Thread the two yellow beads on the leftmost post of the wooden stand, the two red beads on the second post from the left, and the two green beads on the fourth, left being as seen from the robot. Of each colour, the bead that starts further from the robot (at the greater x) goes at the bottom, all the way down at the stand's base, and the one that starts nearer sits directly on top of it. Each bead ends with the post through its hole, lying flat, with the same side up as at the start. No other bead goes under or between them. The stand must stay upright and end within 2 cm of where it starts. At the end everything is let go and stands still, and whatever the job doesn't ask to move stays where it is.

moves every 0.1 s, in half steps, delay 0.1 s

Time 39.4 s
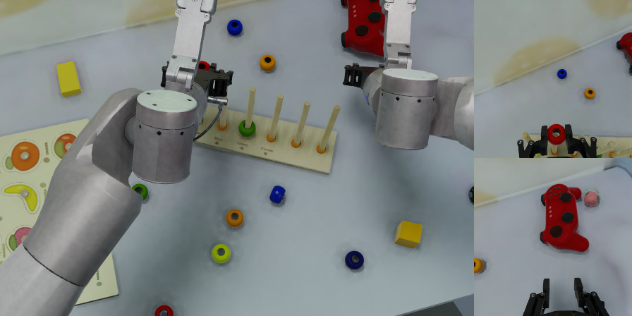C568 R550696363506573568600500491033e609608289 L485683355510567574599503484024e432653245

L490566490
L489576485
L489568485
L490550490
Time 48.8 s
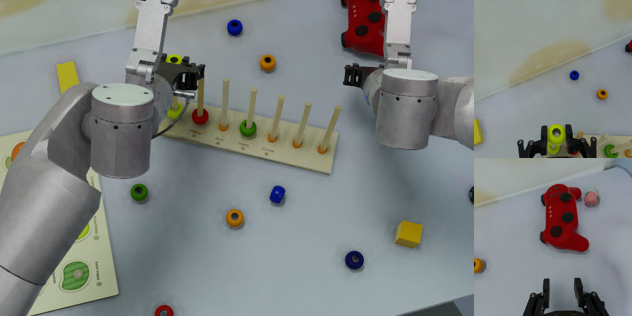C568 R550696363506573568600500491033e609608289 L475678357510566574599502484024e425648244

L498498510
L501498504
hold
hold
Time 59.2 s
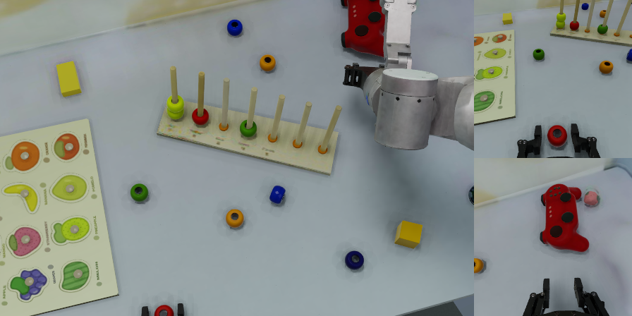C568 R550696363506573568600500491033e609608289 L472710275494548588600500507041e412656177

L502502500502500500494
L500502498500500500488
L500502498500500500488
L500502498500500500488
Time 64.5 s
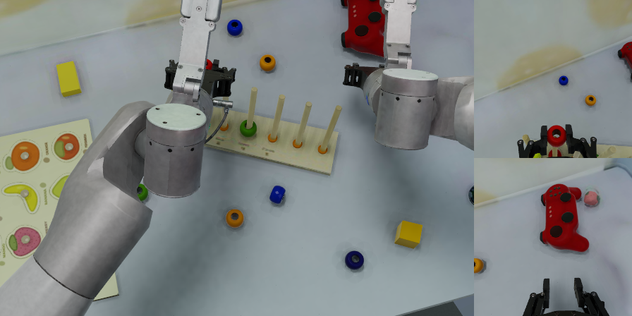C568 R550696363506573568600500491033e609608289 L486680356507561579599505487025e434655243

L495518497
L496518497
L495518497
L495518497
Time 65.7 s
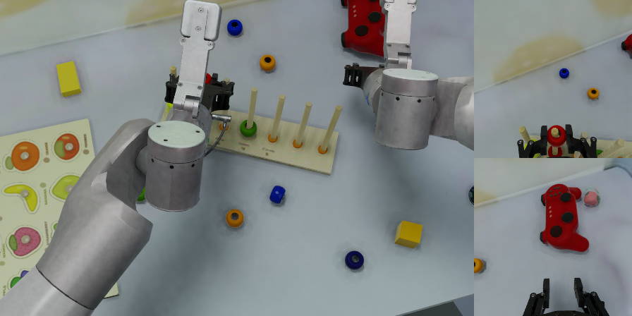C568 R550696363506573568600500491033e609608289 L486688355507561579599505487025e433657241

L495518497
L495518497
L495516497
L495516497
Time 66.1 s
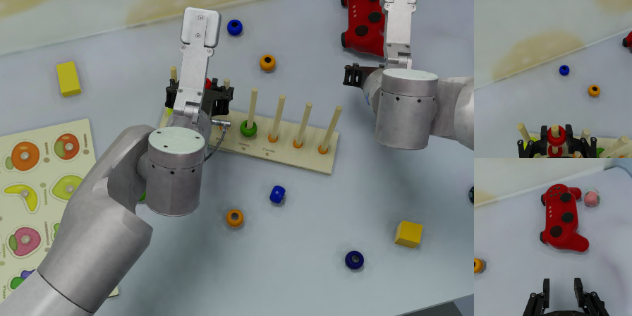C568 R550696363506573568600500491033e609608289 L485691354507561579599505487025e433658240

L494518499
L496516497
L495516497
L495516497
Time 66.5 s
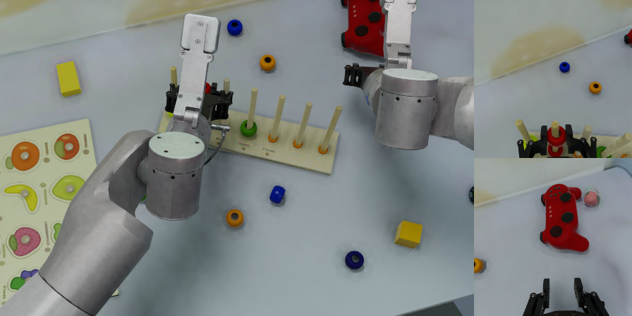C568 R550696363506573568600500491033e609608289 L485693354507561579599505487025e433658240

L495518497
L495518497
L495518497
L495516497
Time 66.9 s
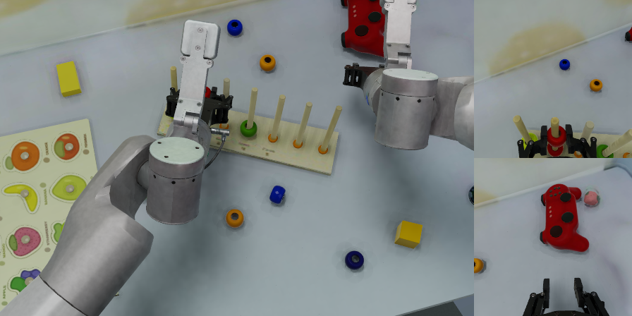C568 R550696363506573568600500491033e609608289 L485695354507561579599505487025e433659239

L496516497
L496518497
L495516497
L495516497
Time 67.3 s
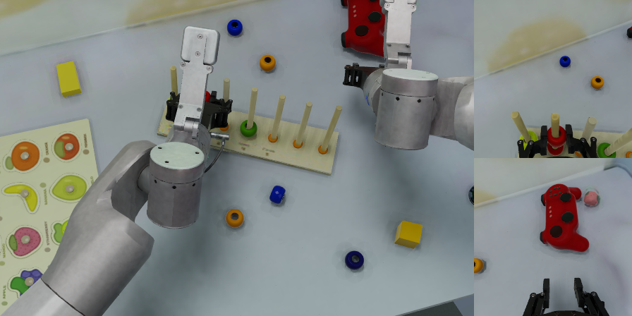C568 R550696363506573568600500491033e609608289 L485698353507561579599505487025e433659238

L495516497
L495516497
L495518497
L495518497
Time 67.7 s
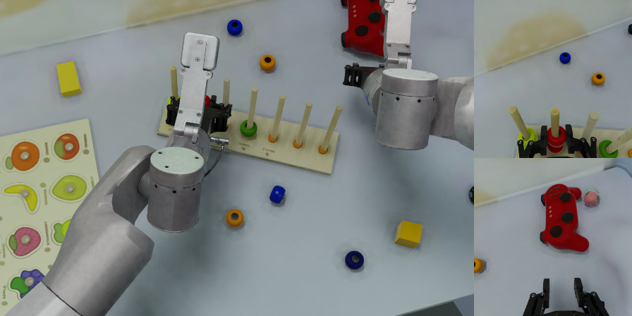C568 R550696363506573568600500491033e609608289 L484700353507561579599505487025e433660238

L495518497
L496510497500500500514
L496506499500500500508
L496504499500500500505
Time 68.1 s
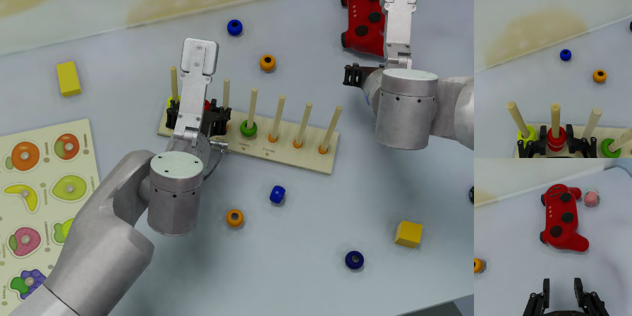C568 R550696363506573568600500491033e609608289 L484702353507561579599505487034e433660237

L496502499
L496502499
L496502499
L496502499
L496502499
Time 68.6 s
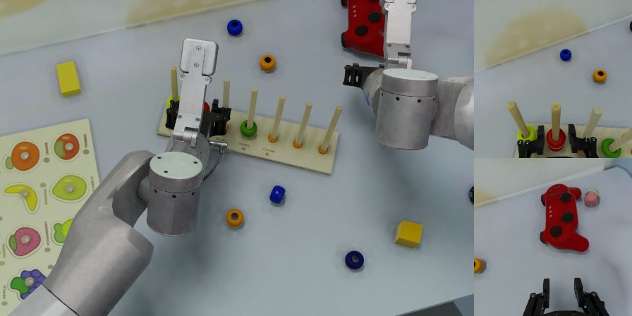C568 R550696363506573568600500491033e609608289 L484702353507561579599505487033e432660237

hold
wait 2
L496488481
L490476461500498500500
L477476446502488498508
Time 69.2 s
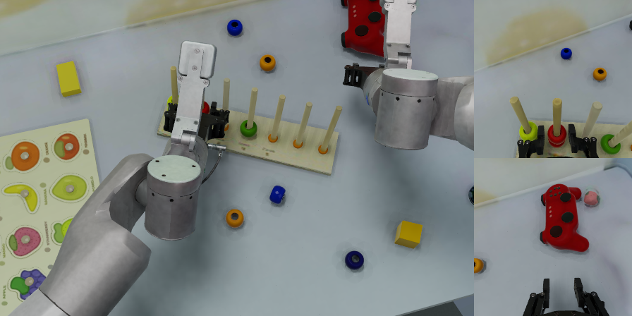C568 R550696363506573568600500491033e609608289 L483700349507561579599505488033e430661234

L468480440505482497508
L476490450503486496507
L470492451502484498500
L462492447505478497500
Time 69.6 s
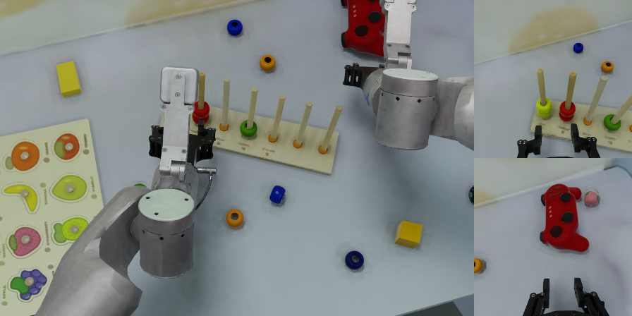C568 R550696363506573568600500491033e609608289 L476696339497559581600504500041e427664225

L464496446505480497500
L464502446505480497500
L462504449505480497500
L465508452503482496500
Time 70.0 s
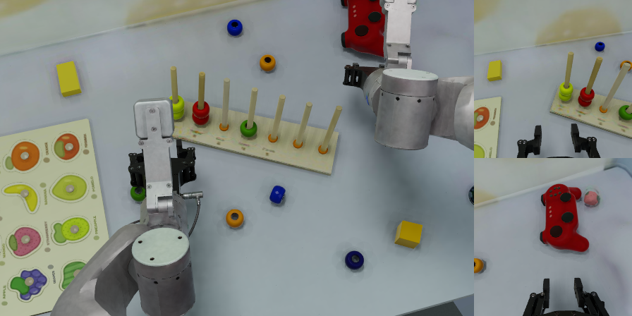C568 R550696363506573568600500491033e609608289 L469696328486556582599502515041e426667216

L476506466502488498500e508516461
L482512478502492500500e511516468
L485520483500492498500
L486520487500494498500
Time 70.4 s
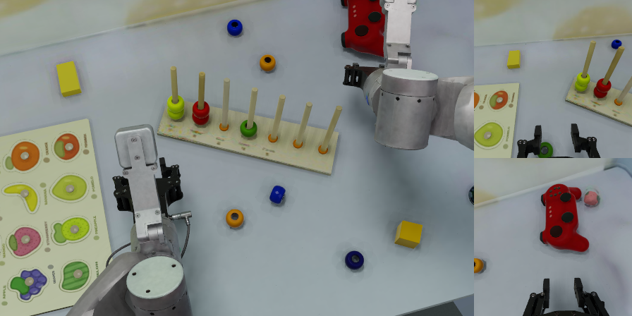C568 R550696363506573568600500491033e609608289 L465698323481554582597501522041e426669210

L486516491500494498500
L488514491
L489512494500496500500
L487512493502496500500e510508484
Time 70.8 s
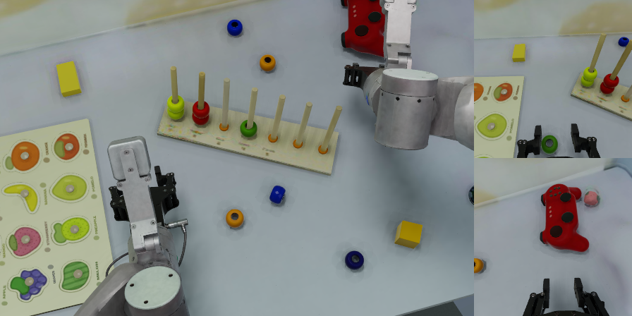C568 R550696363506573568600500491033e609608289 L462700321479554582597500525041e426670207

L487514493502496500500e512510482
L492514490
L497508495
hold
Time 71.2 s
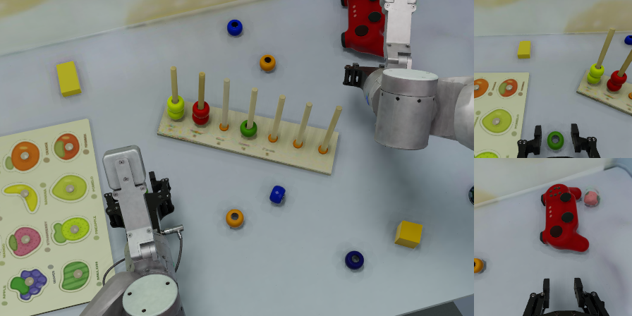C568 R550696363506573568600500491033e609608289 L461702320478553582596500527041e427671204

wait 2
L498516502500498500500
L498534502
L502538498
L503532496
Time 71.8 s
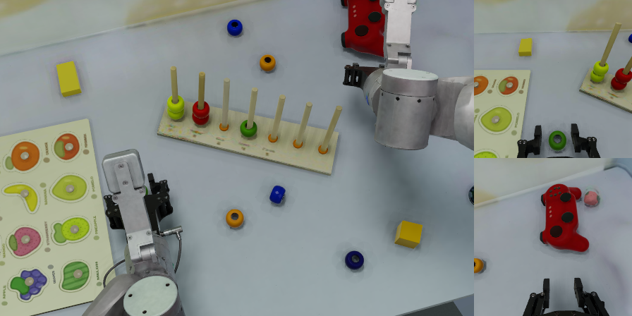C568 R550696363506573568600500491033e609608289 L460707320477553582596500528041e428671204

L502520498
L502514498
L504506501498500500494
L504504501498500500494
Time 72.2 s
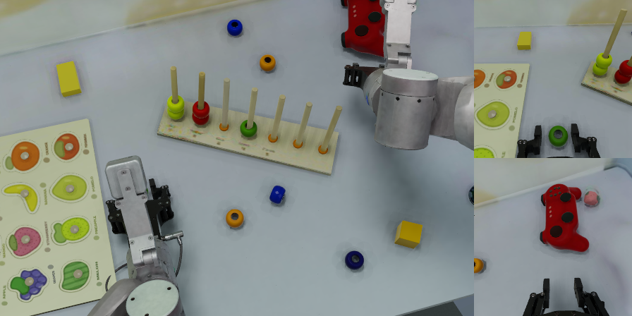C568 R550696363506573568600500491033e609608289 L460710320477553581596500528040e428671204

L504500501500500500488
L502500500500500500488
L502500500500500500488
L502500500500500500488
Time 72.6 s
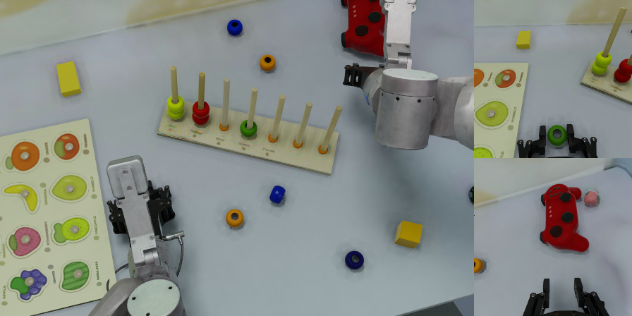C568 R550696363506573568600500491033e609608289 L460710320477553581596500528025e428671204

L502500500500500500488
L502500500500500500488
L502500500500500500494
L502500500500500500494
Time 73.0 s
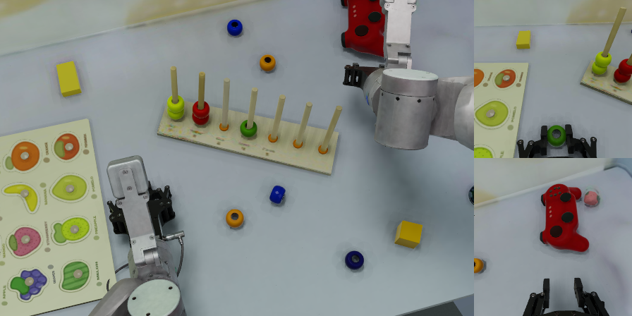C568 R550696363506573568600500491033e609608289 L460710320477553581596500528024e428671204

L513476507500502500494
L523452515498504500504
L548426533498516500500
L564416544496524501500e520502549
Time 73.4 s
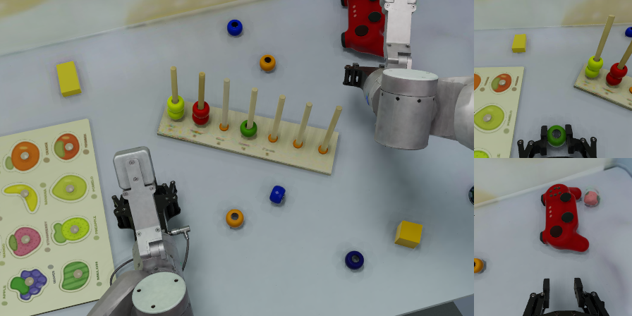C568 R550696363506573568600500491033e609608289 L465703322480556581597501523025e430671209

L575414553494532501500e524496562
L580416556492536498500
L577418559494536501500
L579420562493536503500
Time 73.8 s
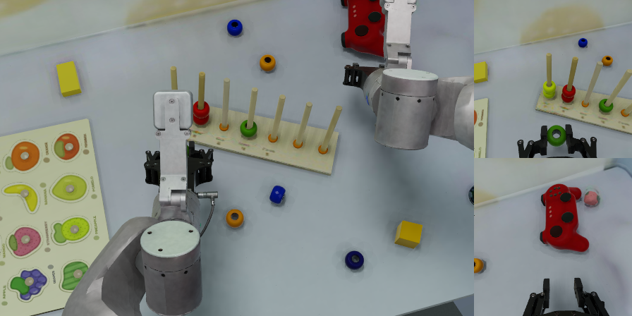C568 R550696363506573568600500491033e609608289 L481689332500561579600503498025e434669221

L568436553495526503500
L556446546500516502500
L551462537498514500500
L539474527498510500500e500464549
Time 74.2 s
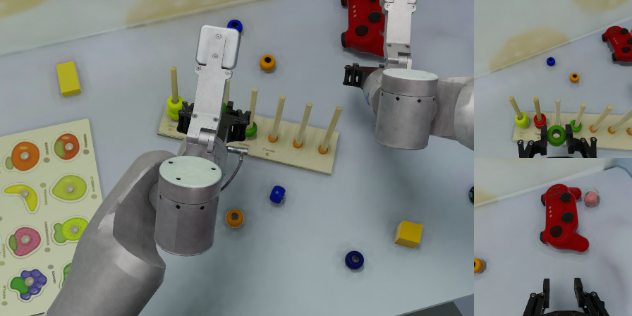C568 R550696363506573568600500491033e609608289 L494679341511564576598503483025e438664235

L530488525e498466540
L521496525
L522502521
L523500515
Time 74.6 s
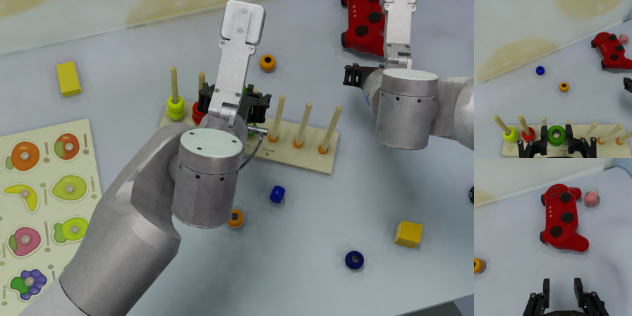C568 R550696363506573568600500491033e609608289 L499678346512564576598504481025e439659242

L518502512e500480520
L516500512e494478519
L506500511
L506500511
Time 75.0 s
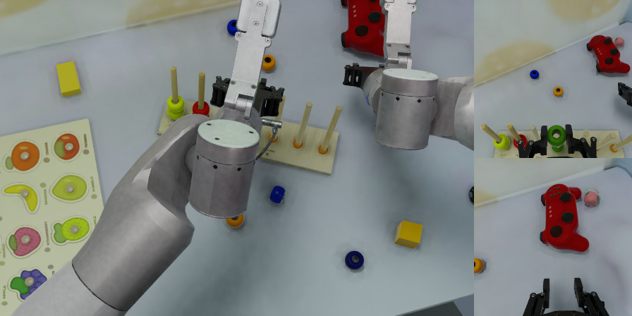C568 R550696363506573568600500491033e609608289 L502678348512564576598504481025e440657245

L512500509
L512500509
L507500504e496488509
Le492490507
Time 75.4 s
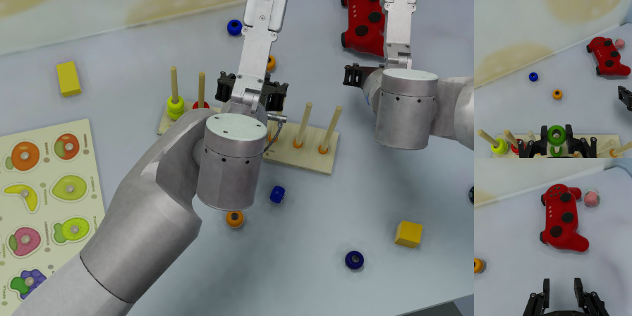C568 R550696363506573568600500491033e609608289 L505678349513564576598503481025e441656247

L496498501
L496500501
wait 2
L498508502
L497514504
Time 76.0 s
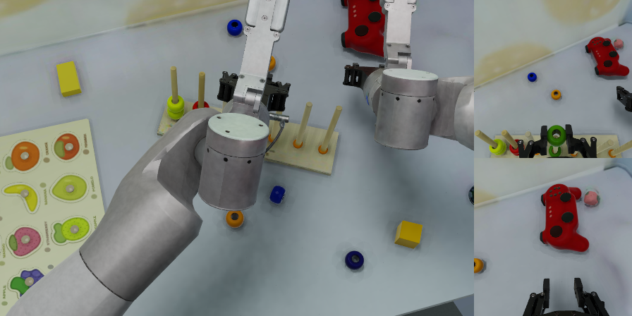C568 R550696363506573568600500491033e609608289 L505678349513564576598503481025e441655247

L496518501
L496518497
L497522495
L497526495
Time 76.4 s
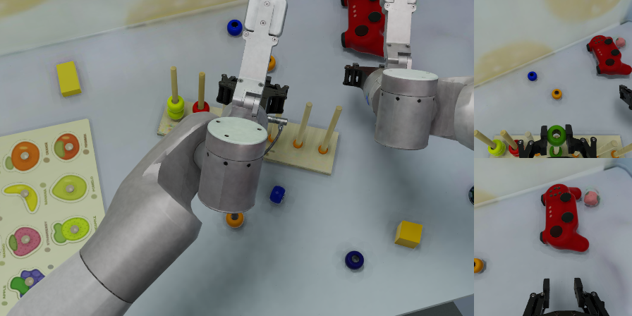C568 R550696363506573568600500491033e609608289 L504681349513564576598504481025e440656246

L495542493
L493554492
L494562489
L494554491
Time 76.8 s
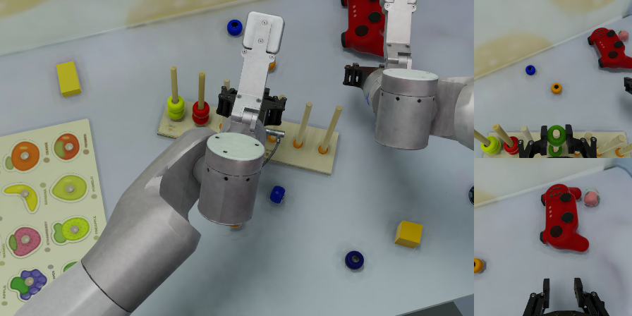C568 R550696363506573568600500491033e609608289 L504690349513563576598503481025e439657244

L495542493
L495534495
L495528495
L495526493
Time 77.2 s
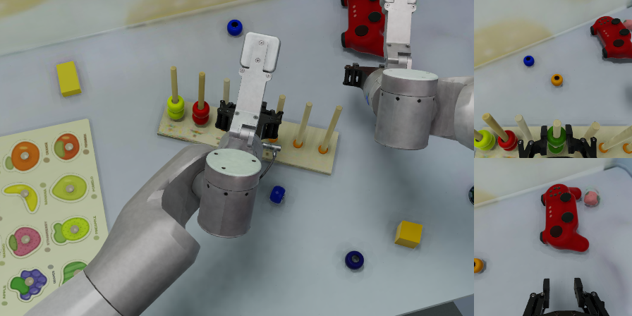C568 R550696363506573568600500491033e609608289 L503696348513564576598504481025e439659243

L497522495
L499520496
L496518497
L497518495
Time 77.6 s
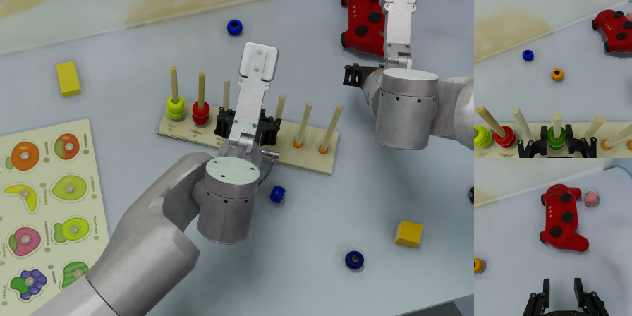C568 R550696363506573568600500491033e609608289 L503700347513564576598503481025e439659242

L496518497
L498512498498500500514
L498506498498500500508
L500502498500500500505
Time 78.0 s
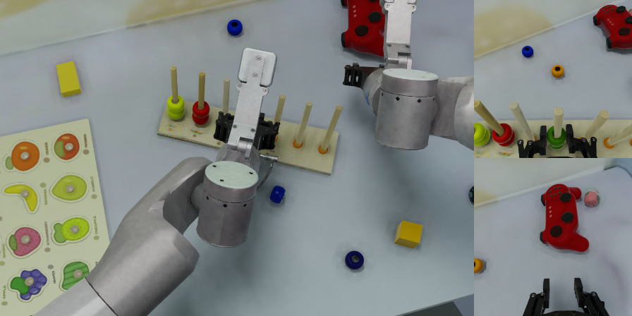C568 R550696363506573568600500491033e609608289 L503702347512564576598503481033e438660241

hold
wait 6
L495488485
L492476468
L491482465498500498500
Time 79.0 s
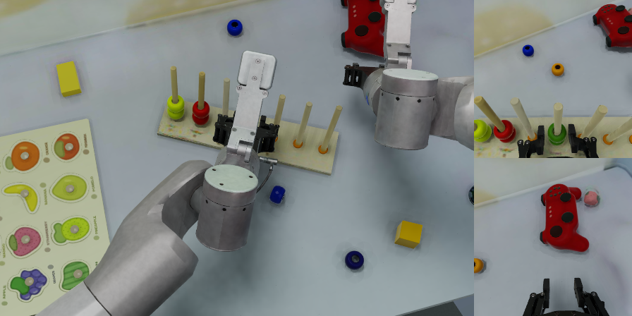C568 R550696363506573568600500491033e609608289 L502700344512564576598504481033e437660240

L492492472499498496500
L488500479
L494500482499498496500
L493498486
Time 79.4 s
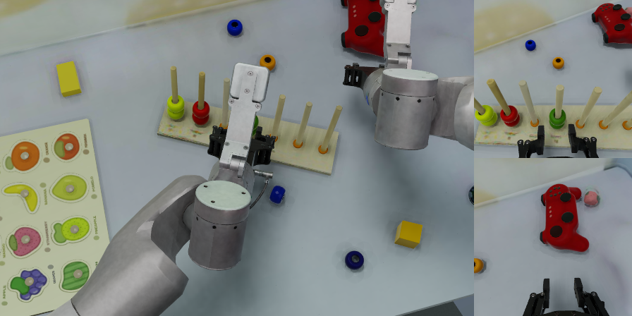C568 R550696363506573568600500491033e609608289 L500699339513564576598502482033e434662236

L493498486
L493500486500498498500
L493500486
L496500491
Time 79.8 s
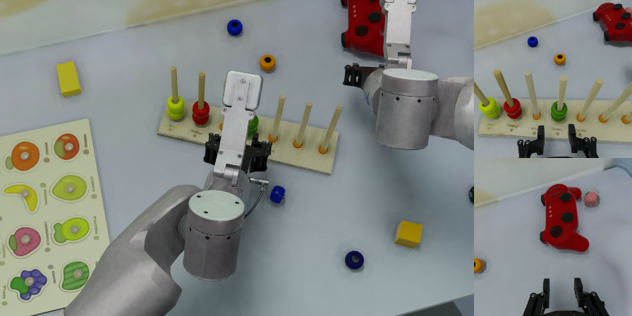C568 R550696363506573568600500491033e609608289 L499699336513564576599500483033e433662234

hold
hold
hold
hold
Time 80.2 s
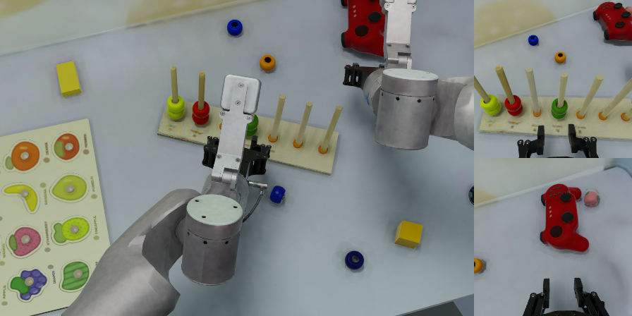C568 R550696363506573568600500491033e609608289 L499699336513564576599500483033e432663233

hold
hold
hold
hold
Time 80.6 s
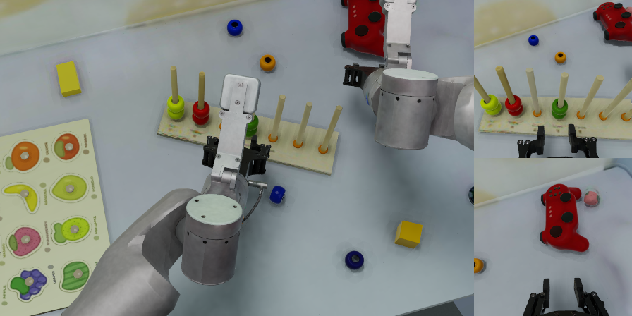C568 R550696363506573568600500491033e609608289 L499699336513564576599500483033e432663233

hold
hold
hold
hold
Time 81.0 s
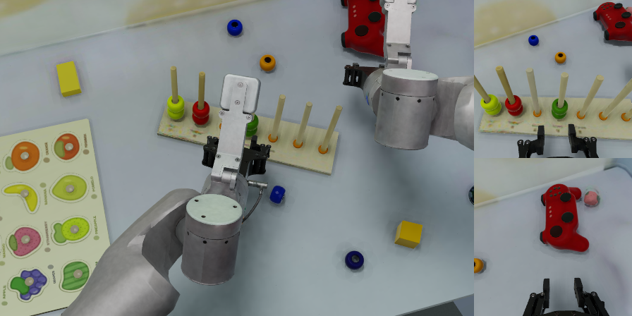C568 R550696363506573568600500491033e609608289 L499699336513564576599500483033e432663233

hold
hold
hold
hold
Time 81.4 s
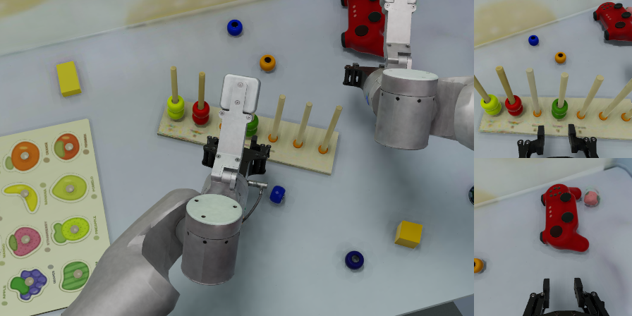C568 R550696363506573568600500491033e609608289 L499699336513564576599500483033e432663233

done
